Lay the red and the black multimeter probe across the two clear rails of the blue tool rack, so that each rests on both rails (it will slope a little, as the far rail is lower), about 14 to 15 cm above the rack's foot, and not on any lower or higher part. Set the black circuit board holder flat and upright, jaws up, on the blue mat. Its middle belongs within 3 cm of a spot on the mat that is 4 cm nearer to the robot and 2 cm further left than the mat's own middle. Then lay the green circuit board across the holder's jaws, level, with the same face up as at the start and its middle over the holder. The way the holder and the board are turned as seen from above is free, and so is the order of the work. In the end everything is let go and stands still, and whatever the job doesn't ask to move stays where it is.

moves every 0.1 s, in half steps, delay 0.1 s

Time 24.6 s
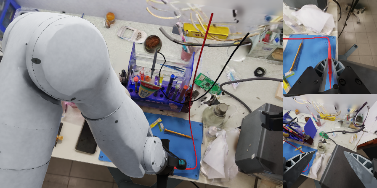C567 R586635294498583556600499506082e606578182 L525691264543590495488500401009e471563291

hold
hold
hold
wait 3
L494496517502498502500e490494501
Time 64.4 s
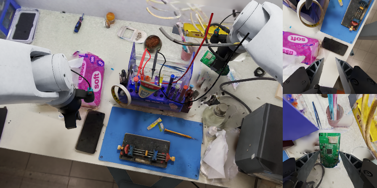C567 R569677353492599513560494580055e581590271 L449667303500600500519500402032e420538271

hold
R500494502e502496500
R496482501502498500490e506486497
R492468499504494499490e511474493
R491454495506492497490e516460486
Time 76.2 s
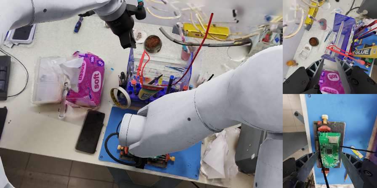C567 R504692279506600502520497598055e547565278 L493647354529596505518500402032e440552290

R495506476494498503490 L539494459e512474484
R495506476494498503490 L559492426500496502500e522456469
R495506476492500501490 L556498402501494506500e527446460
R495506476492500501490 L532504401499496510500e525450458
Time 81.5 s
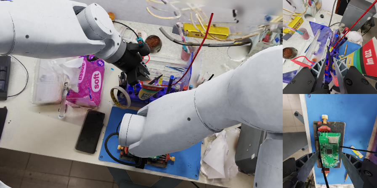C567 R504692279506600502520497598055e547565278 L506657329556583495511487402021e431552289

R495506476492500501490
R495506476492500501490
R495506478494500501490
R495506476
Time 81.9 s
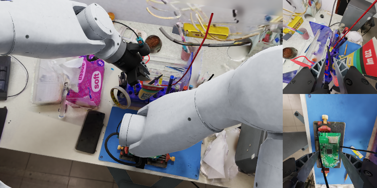C567 R504692279506600502520497598055e547565278 L506657329556583495511487402021e431552289

R495506476494500501490
R495506476494498501490 L502506498
R495506476494498501490 L504512498
R495506476494498501490 L504514498
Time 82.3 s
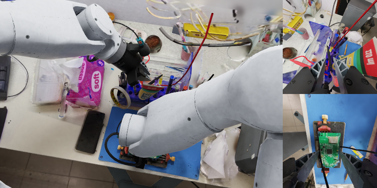C567 R504692279506600502520497598055e547565278 L506657329556582495511486402021e431552289

R495506476494498503490 L506512497
R495506476494500503490 L506510497
R495506476494500501490 L506510497
R495506478494500501490 L506508497
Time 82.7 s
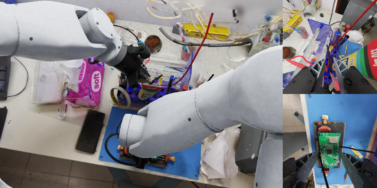C567 R504692279505600502520497598055e548565278 L506660329556582495511486402021e431554290

R495506478494500501490 L506506497
R495506478494500501490 L506506497
R495506478494498501490 L506506497
R495506478494498501490 L506508497
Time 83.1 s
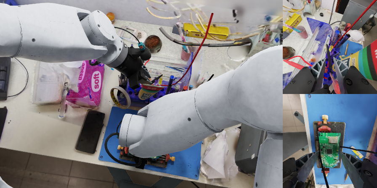C567 R504692279505600502520497598055e547565278 L507661328556583495511486402021e432554290

R495506476494500501490 L506504499
R495506476494500501490 L506504499
R495506478494498501490 L506506499
R495506478494498501490 L506508497
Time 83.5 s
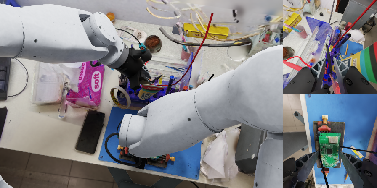C567 R504692279506600502520497598055e547565278 L507662328556583495511486402021e432555291

R495506476492500501490 L506508499
R495506476492500501490 L506508499
R495506478494500503490 L506508499
R495506476494500503490 L504504498
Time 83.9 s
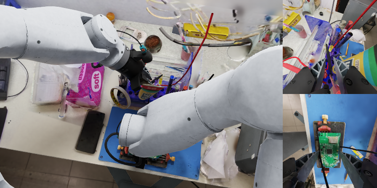C567 R504692279506600502520497598055e547565278 L508664328556582495511486402021e433556292

R495506476494498501490
R495506478494498501490
R495506478494500501490
R495506476494500501490
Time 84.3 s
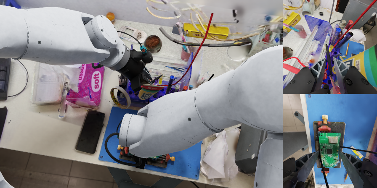C567 R504692279505600502520497598055e548565278 L508664328556582495511486402021e433556292

R495506478494500501490
R495506478494498501490
R495506478494498501490
R495506476494500501490
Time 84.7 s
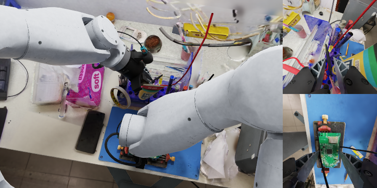C567 R504692279506600502520497598055e547565278 L508664328556582495511486402021e433556292

R495506476494500501490
R495506478494498501490
R495506478494498503490
R495506476494500503490
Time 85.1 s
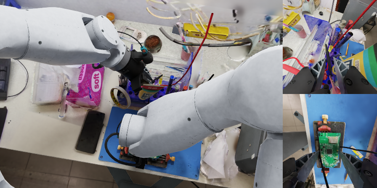C567 R504692279506600502520497598055e547565278 L508664328556583495511486402021e433556292

R495506476494500501490
R495506478494500501490
R495506478494500501490
R495506478494500501490
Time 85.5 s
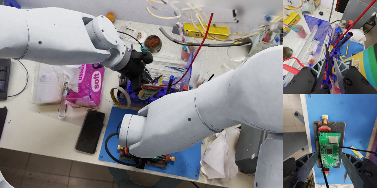C567 R504692279505600502520497598055e548565278 L508664328556583495511486402021e433556292

R495506478494500501490
R495506478494498501490 L500500502500500500493
R495506478494498501490 L501500504500500500493
R495506478494500501490 L501502504500500500490
R495506478494500501490 L500502502500500500493
R495506478494500501490
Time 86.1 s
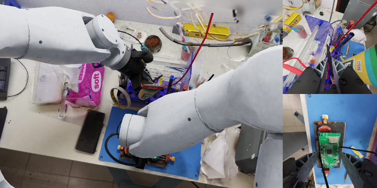C567 R504692279506600502520497598055e547565278 L508664328556583495511487402011e433556292

R495506478494498501490
R495506478494498501490
R495506478494500501490
R495506478494500501490
R495506478494500501490
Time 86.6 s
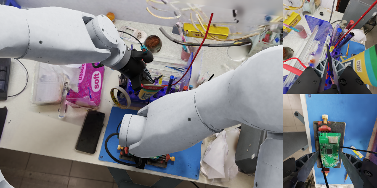C567 R504692279506600502520497598055e547565278 L508664328556583495511487402011e433556292

R495506478494498501490
R495506478494498501490
R495506478494500503490
R495506478494500503490
R495506478494500501490
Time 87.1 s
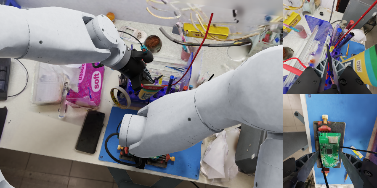C567 R504692279505600502520497598055e547565278 L508664328556583495511487402011e433556292

R495506478494500501490
R495506478494498501490
R495506478494498501490
R495506478494500501490
R498496484494500501490
R503486490494500501490
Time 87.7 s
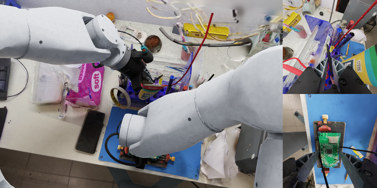C567 R504691279506600502520497598055e548564278 L508664328556583495511487402011e433556292

R503484494
R506482497
R508478501
R508478503
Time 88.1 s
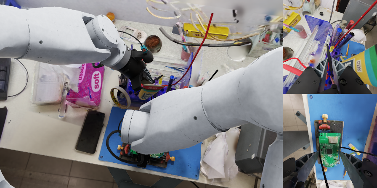C567 R505688280506600500520499598055e550561276 L508664328556583495511487402011e433556292

R508480503498494502490e500472486
R510480503498488502490e498470484
R510486503500492500490
R510486499498488500490
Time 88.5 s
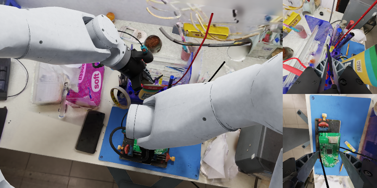C567 R508683281505600500515499599055e551556273 L508664328556583495511487402011e433556292

R514484498498480500490
R516482502498480500490
R516480502498482500490
R517480504500482500490
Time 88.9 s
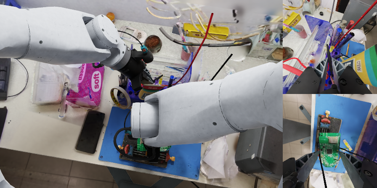C567 R511680282506600500501500600055e552553271 L508664328556583495511487402011e433556292

R516480502500480502490
R512486500498488502490
R514486500498488500490
R515482504500482500490
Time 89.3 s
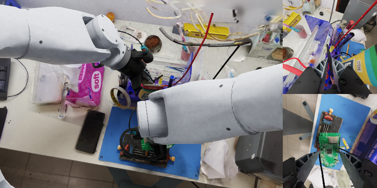C567 R514676283505600501489500599055e554548268 L508664328556583495511487402011e433556292

R517482504500482500490
R515484504500486500490
R513486504500488500490
R506492503500494500490
